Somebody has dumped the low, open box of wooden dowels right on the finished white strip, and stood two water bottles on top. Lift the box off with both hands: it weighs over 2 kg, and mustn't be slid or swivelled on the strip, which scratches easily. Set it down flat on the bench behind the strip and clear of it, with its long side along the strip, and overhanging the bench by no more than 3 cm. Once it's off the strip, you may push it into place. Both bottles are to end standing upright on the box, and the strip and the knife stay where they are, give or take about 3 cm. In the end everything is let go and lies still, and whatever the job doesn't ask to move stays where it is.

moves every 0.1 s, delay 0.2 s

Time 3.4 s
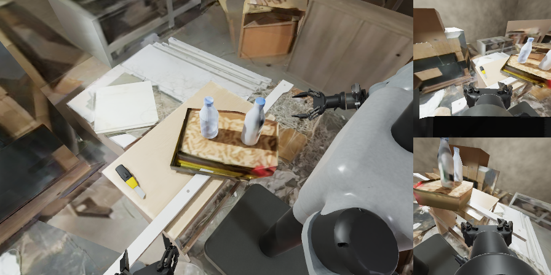C556 R586685408414546524514476596090e695570389 L462649274466558574591501541089e564618180

R479524454495498506500e480549543
R480520451494498506500e477552539
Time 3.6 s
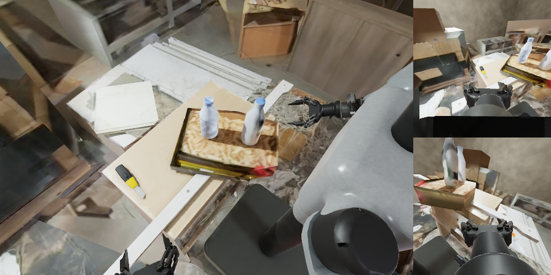C556 R582690401413543523514478597090e692578398 L462649274466558574591501541089e564618180

R481515448493498507500e475553534
R484510449493499507500e473553529
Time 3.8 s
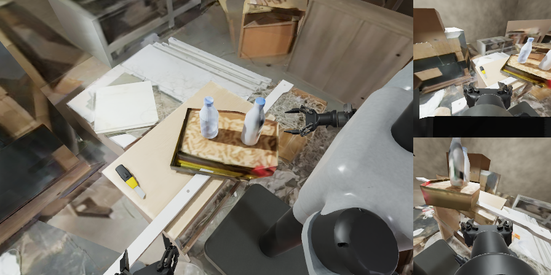C556 R578693393411540521515482597090e688588405 L462649274466558574591501541089e564618180

R486506451493499507500e473551523
R490503453493499507500e474548518
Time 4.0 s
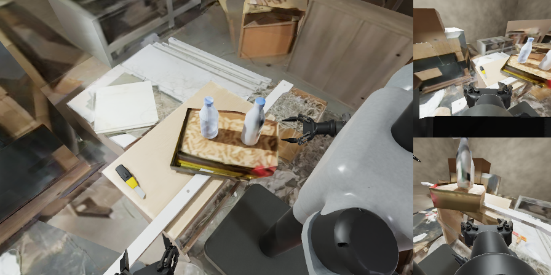C556 R575695384409535520516486598090e683598411 L462649274466558574591501541089e564618180

R492500458493499506500e474544514
R492497465494499506500e476537510
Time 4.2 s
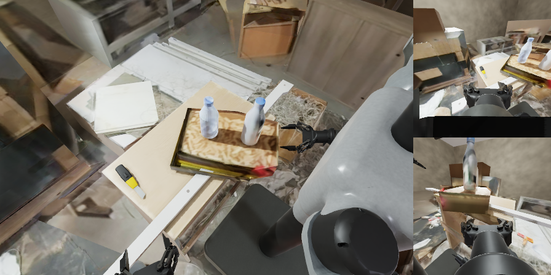C556 R574695375407531519517491598090e678607415 L462649274466558574591501541089e564618180

R494496472495500505500e480531506
R497498478496500503500e485523503
